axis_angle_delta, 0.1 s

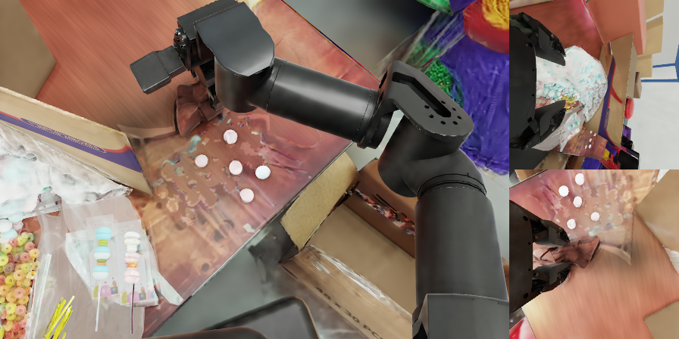R 554 -176 62, 12 0 -99, 98 17 12, 36. L 273 439 269, 75 -33 -58, -40 -92 0, 82. Camera 147 -47 863, 26 -19 -95, -35 -93 9

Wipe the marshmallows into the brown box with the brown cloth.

right position: -3.6 3.8 -0.2; rotation: 0.38 0.08 0.92 0.8; gripper: 3.3
